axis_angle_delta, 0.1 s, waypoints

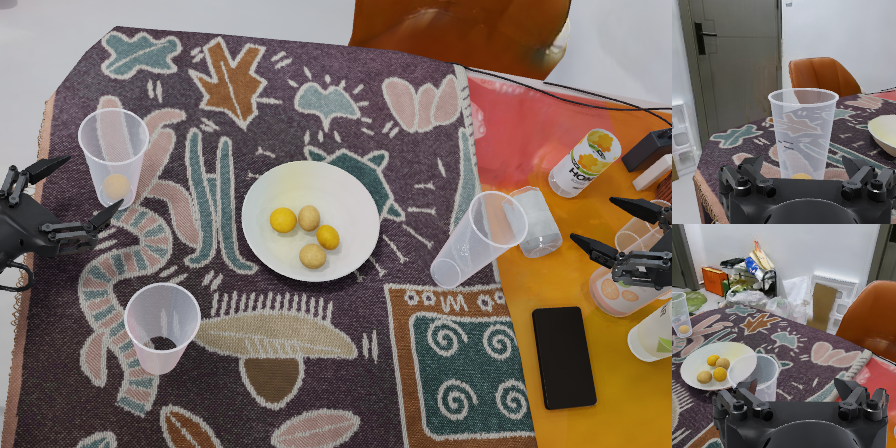R 489 -321 231, 71 50 -50, 57 -82 1, 88. L 614 262 80, 71 -66 -23, -68 -73 0, 89. Camera 153 212 865, 44 -28 -85, -12 -96 25

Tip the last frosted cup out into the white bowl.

right position: 0.0 0.0 0.0; rotation: -0.44 0.14 0.89 0.1; gripper: 8.9
left position: 0.9 -0.7 -0.4; rotation: 0.06 0.16 0.99 1.5; gripper: 8.4
